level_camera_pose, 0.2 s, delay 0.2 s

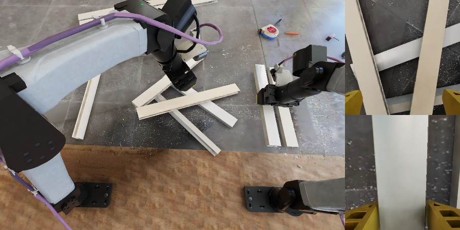R 345 527 257, -4 97 23, 100 6 -7, 40. L 21 420 302, 32 93 19, 51 0 -86, 76. Camera 578, -2 93 36, 100 2 0
R586632314496597523600506493040 L505605326532593519551500414076

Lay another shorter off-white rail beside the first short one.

R589640315499597525600503496023 L517623317517599502535496406077
